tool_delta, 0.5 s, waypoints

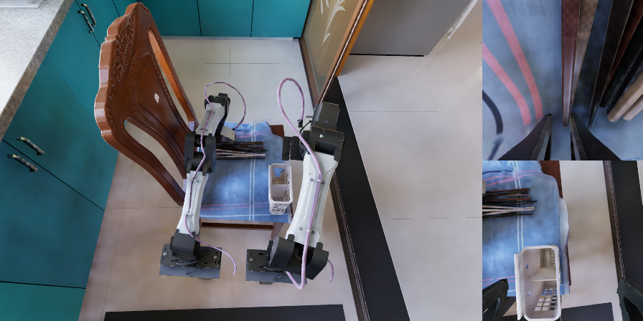R 189 658 411, 4 89 46, 100 0 -8, 90. L -135 949 654, -27 96 0, -4 -1 -100, 14. Camera 970, 0 87 50, 100 0 0

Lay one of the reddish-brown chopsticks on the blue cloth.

L497506497500500500486
